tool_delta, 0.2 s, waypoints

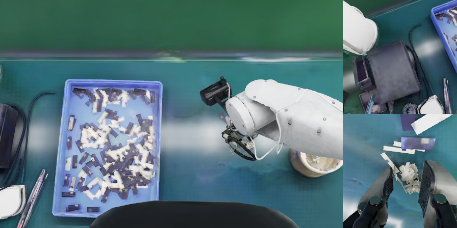R 167 957 201, 0 100 0, 86 0 51, 29. L -448 691 175, 32 57 76, 93 -2 -38, 120. Camera 984, 0 97 26, 100 0 0

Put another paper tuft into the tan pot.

R502501479500501500471
